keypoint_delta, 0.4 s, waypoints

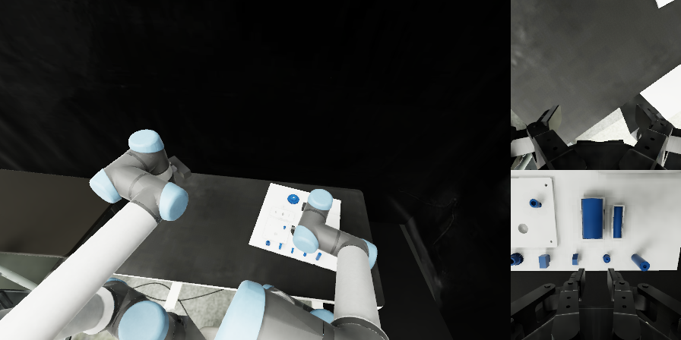R 222 856 439, 0 100 0, 95 0 -30, 27. L -273 657 472, 0 100 3, 71 2 -70, 85. Camera 964, 2 71 70, 100 -3 0

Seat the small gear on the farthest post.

R378521539496500501505499499 L500500500
